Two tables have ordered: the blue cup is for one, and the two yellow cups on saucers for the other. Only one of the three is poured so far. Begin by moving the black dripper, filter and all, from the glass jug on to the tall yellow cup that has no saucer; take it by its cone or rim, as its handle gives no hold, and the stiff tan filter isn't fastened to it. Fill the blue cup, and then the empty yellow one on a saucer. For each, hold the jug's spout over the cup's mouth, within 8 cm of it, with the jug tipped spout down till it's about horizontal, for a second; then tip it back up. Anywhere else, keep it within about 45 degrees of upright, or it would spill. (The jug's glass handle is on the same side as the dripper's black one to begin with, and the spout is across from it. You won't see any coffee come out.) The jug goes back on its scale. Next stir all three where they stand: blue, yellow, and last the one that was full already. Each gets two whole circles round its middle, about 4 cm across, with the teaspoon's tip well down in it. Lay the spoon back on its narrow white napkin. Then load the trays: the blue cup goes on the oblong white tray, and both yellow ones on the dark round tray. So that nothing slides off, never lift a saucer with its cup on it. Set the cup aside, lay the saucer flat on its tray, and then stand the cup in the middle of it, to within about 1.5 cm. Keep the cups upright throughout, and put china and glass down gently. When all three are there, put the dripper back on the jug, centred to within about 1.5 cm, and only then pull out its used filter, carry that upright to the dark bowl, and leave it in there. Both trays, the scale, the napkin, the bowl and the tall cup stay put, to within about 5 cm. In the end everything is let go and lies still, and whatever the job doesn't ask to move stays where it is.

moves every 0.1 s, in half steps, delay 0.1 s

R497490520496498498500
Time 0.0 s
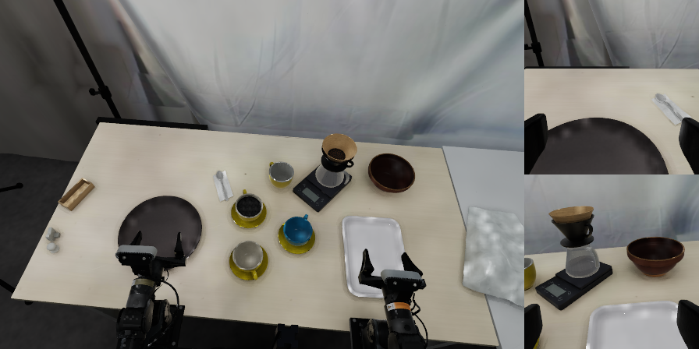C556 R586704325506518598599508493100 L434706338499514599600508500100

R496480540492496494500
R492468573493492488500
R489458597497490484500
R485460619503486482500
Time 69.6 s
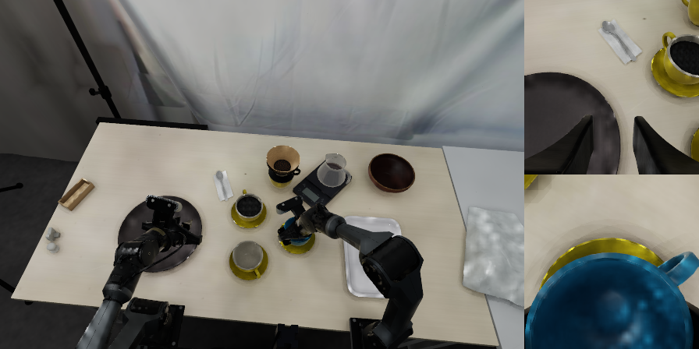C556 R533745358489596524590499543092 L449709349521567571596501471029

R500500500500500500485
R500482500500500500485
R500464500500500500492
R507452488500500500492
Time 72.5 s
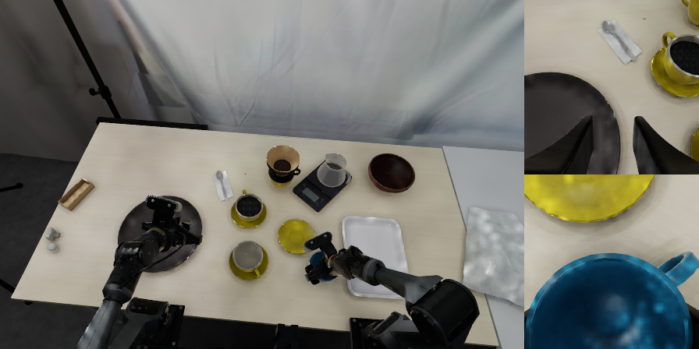C556 R552746329489596525591499542091 L449709349521567571596501471029

R502500496498500500514
R504500494498500500509
R502500494498500500506
R502500494
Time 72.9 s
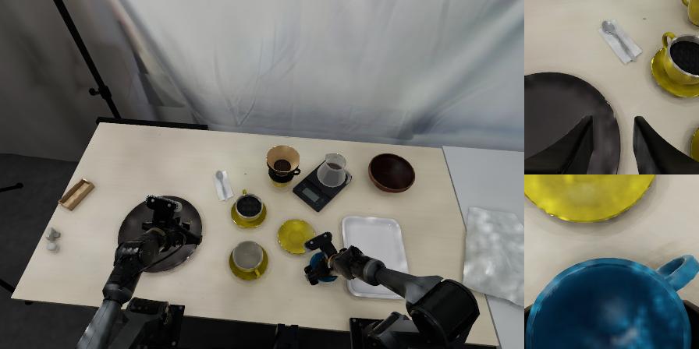C556 R552746329489596525590499543099 L449709349521567571596501471029

R505494488
R509490481
R514486471
R520486463
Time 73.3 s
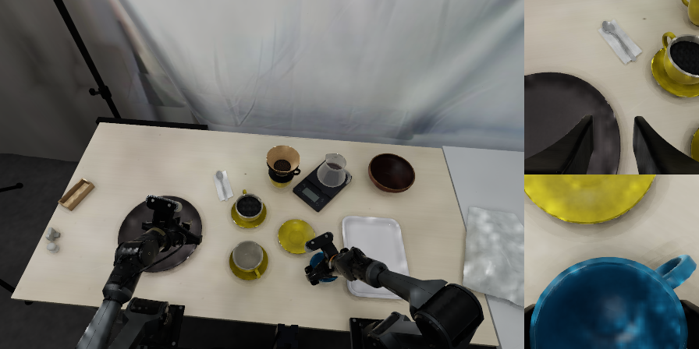C556 R552744328488595527590499543099 L449709349521567571596501471029

R527480448494500496500
R531474440494502496500
R533466442492504498500
R533464446492506500500
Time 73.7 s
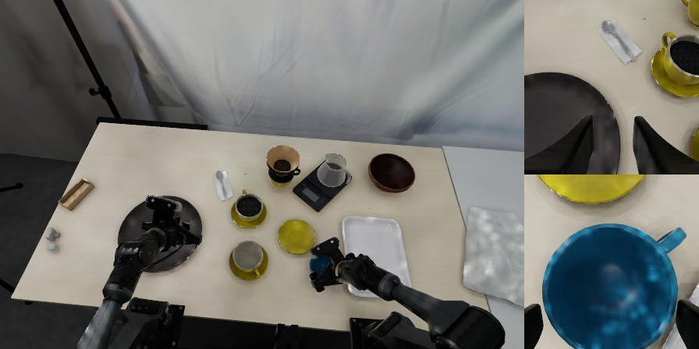C556 R555739321487595528590500544099 L449709349521567571596501471029

R527458474488516505500
R520456503482526507500
R513460547471538516500
R505464582465544526500
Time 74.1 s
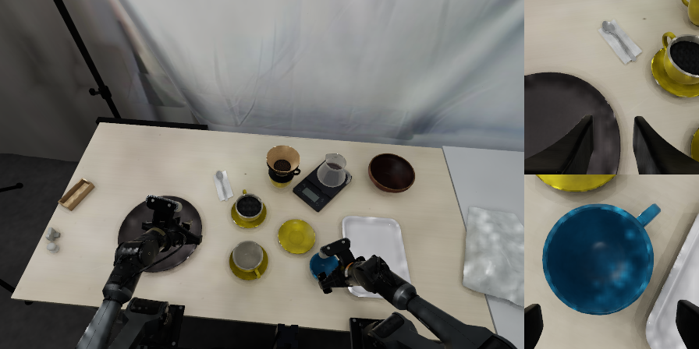C556 R559731322486596525595506531099 L449709349521567571596501471029

R502480606460544538500
R501492614459540550500
R499500616467530556500
R495506614477522557500
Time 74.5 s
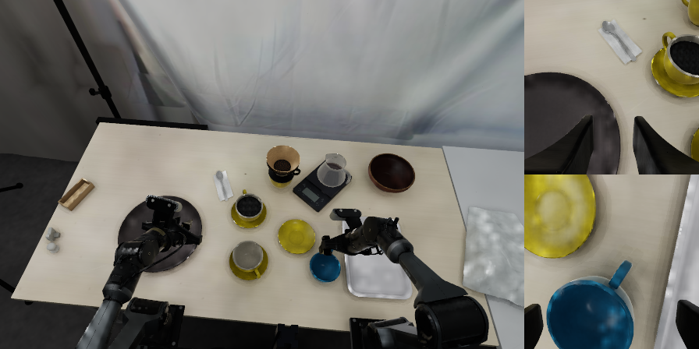C556 R560730342469594512595531503099 L449709349521567571596501471029

R487522589483512547500
R482534567486506537500
R472538536489500525500
R465538518493498514500
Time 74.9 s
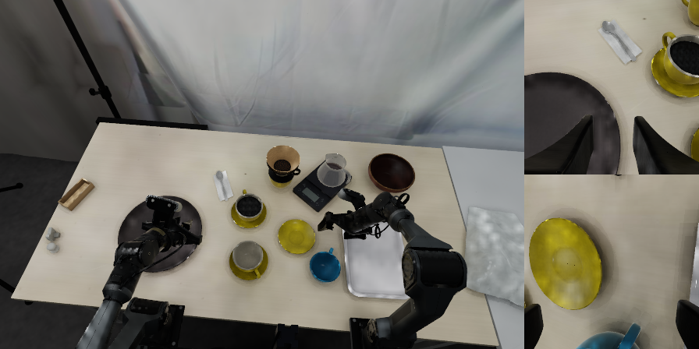C556 R559736355452587507587548493099 L449709349521567571596501471029

R472522508497496510500
R480510507500498506500
R488500505
R492498502
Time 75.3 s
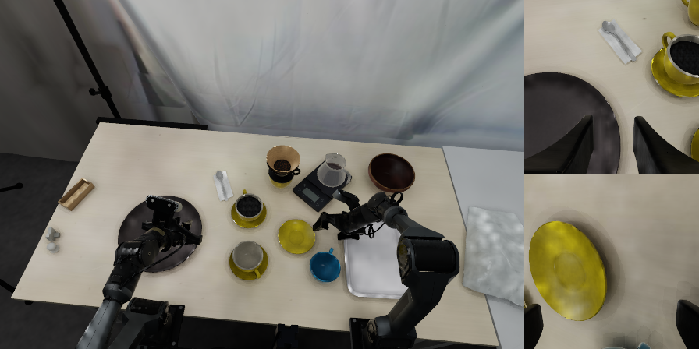C556 R557739356450586507586550493099 L449709349521567571596501471029

R494498500
R492498500
R494498498
R494498498
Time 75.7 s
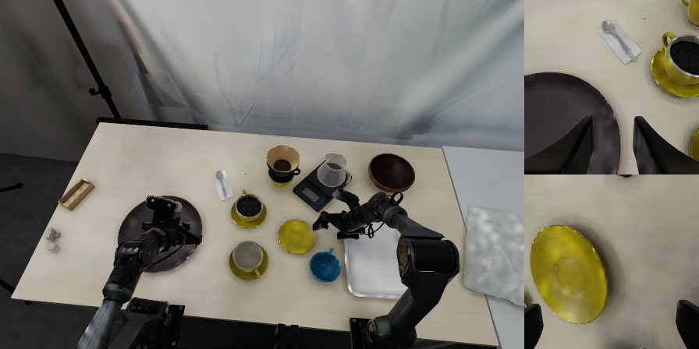C556 R556740356449586507586551493099 L449709349521567571596501471029

R496498498
R498498498
hold
hold
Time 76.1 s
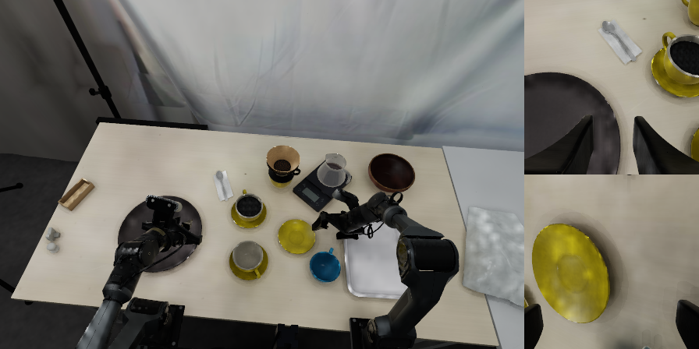C556 R556739356449586506585552493099 L449709349521567571596501471029

hold
hold
hold
R500500500500500500460
R500500500500500500460
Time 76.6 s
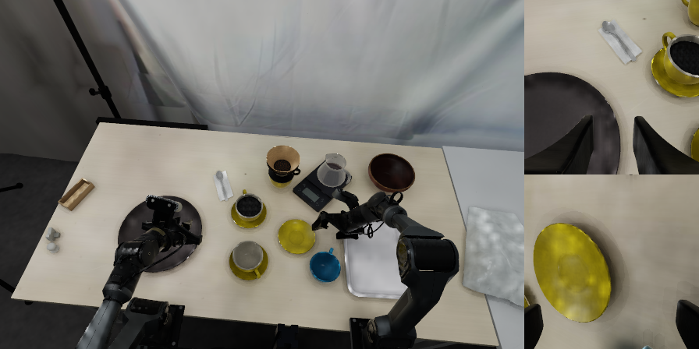C556 R556739356448586506585552493085 L449709349521567571596501471029

R500500500500500500460
R500500500500500500460
R492520498498500500473
R486542497498500500489
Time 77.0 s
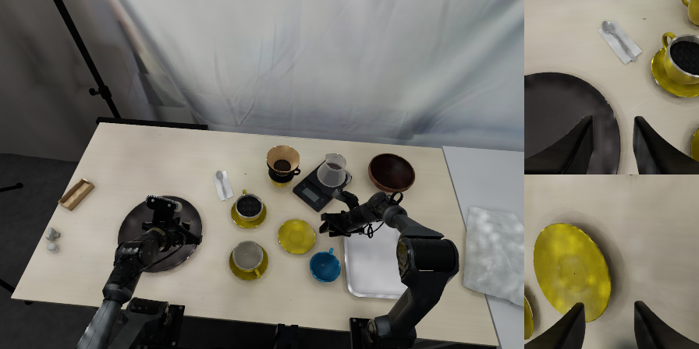C556 R556740356448585506585552493026 L449709349521567571596501471029

R480556497
R476562497
R476552497
R476542499
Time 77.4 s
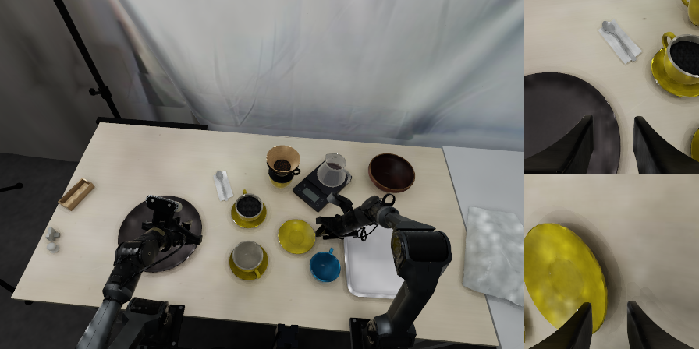C556 R552748356448585505585553493025 L449709349521567571596501471029

R478528497
R480520497
R484514497
R486512497
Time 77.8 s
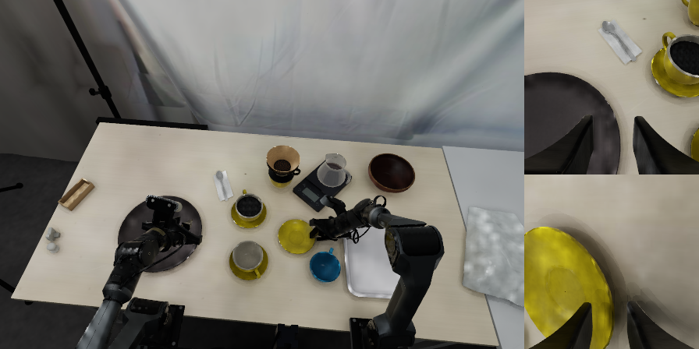C556 R548751356447585505585553494025 L449709349521567571596501471029

R490512497
R492512496
R498510498
R502510498
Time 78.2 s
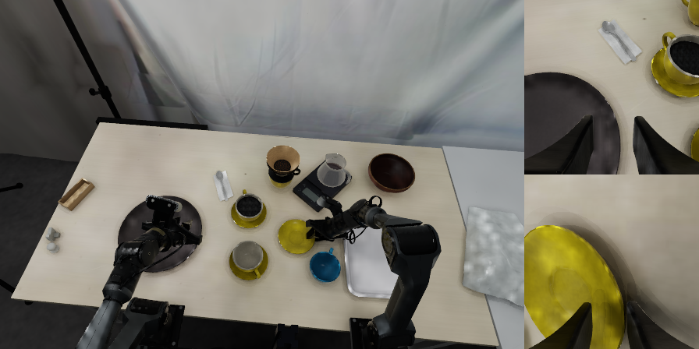C556 R545751356447585505585553494025 L449709349521567571596501471029

R504508498
R504508498
R504508498
R504508498
R504506496
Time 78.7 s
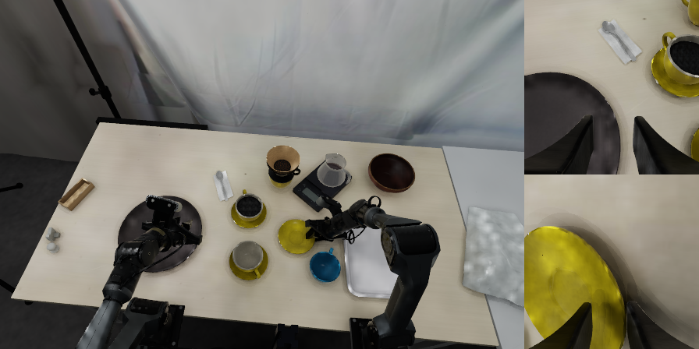C556 R546752356448585505585552494025 L449709349521567571596501471029

R502504496
R500502496
hold
hold
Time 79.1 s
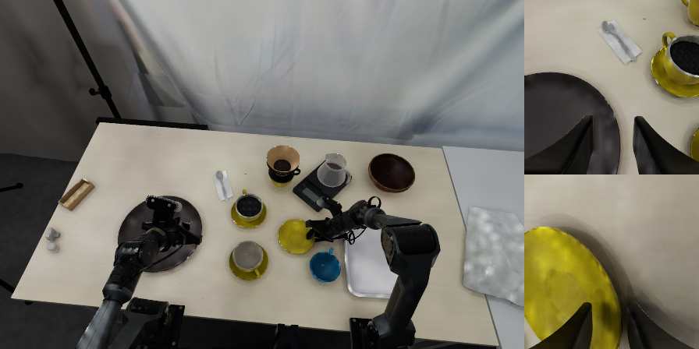C556 R546752356448585506585552493025 L449709349521567571596501471029

R500500498500500500475
R500500498500500500475
R502500500500500500486
R502502498500498500486
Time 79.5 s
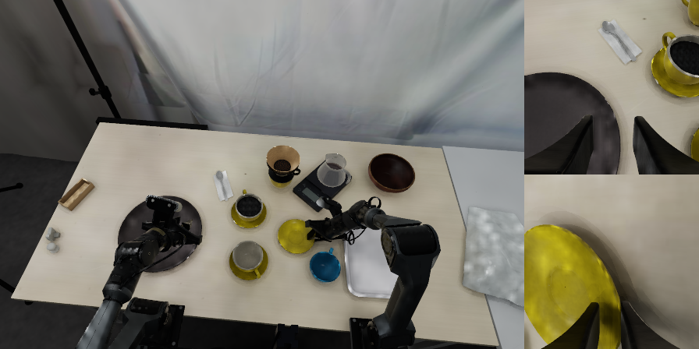C556 R545752356448585505585552493014 L449709349521567571596501471029

R502502498500498500486
R502504500
R502498498
R500492498
R496476498
R492458500
R486442501
R478434503502498500488
R470428506502498500490
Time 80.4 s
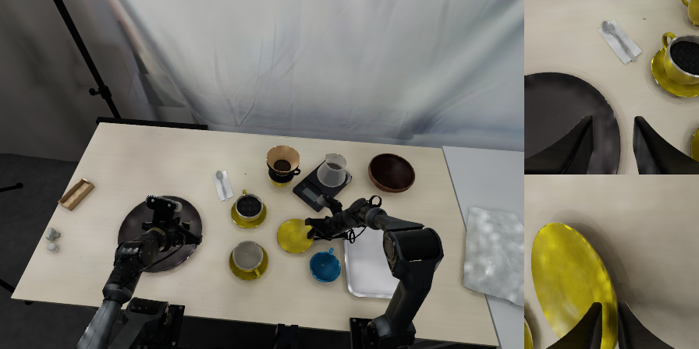C556 R544746355448585506585552491009 L449709349521567571596501471029

R466428506502498500492
R470424506502498502493
R476422505502498502495
R500408500502502502500
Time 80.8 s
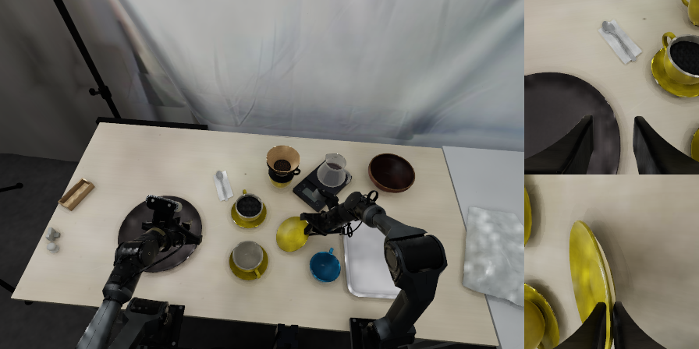C556 R539737355449586505585552491004 L449709349521567571596501471029

R524398495502506502500
R561400486504514502500
R587408483504520502500
R621430475504528502497
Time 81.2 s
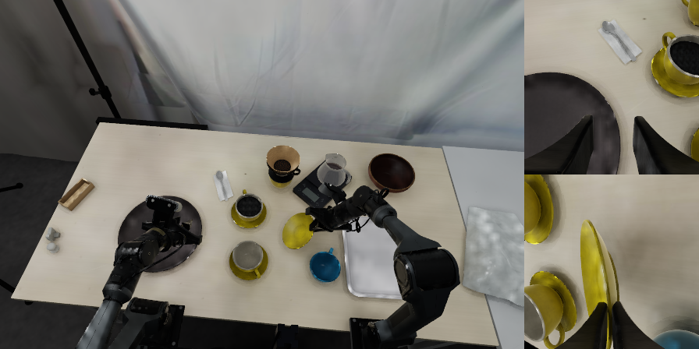C556 R547725354449586509585551486004 L449709349521567571596501471029

R642452462502534502497
R656472455500538502497
R658480453502538500497
R654492455504534500497
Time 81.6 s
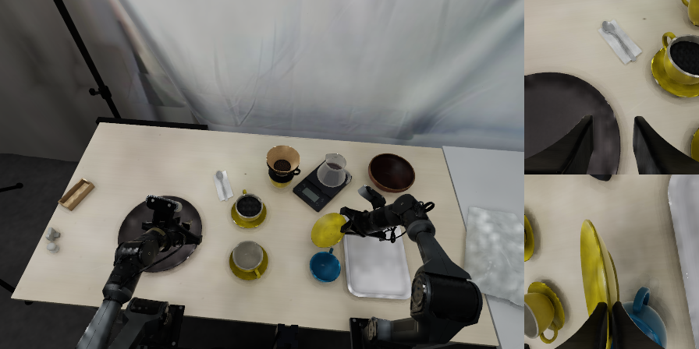C556 R572721347452586519579551466004 L449709349521567571596501471029

R648500458504532500497
R622522463504524500497
R600540468504518500497
R569552476502510500497
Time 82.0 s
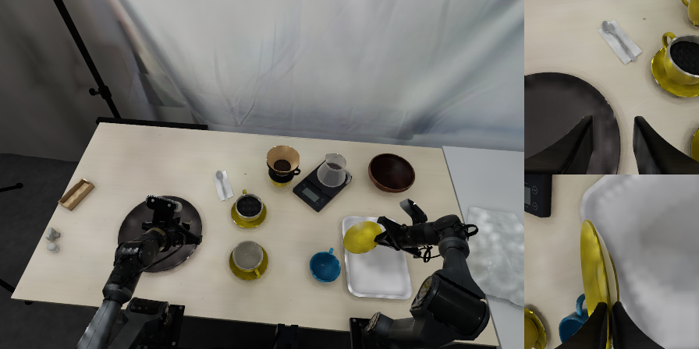C556 R594725340456586528572552453004 L449709349521567571596501471029

R553556485504508498497
R538544492506504498497
R532534494
R524520499
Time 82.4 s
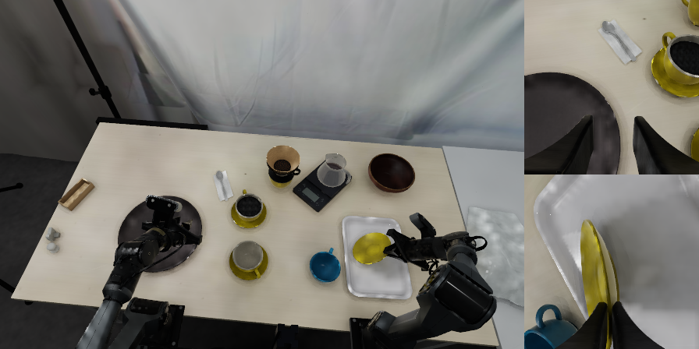C556 R601735337458586528571551451004 L449709349521567571596501471029

R520512501
R514506501
R510502501
R510502501
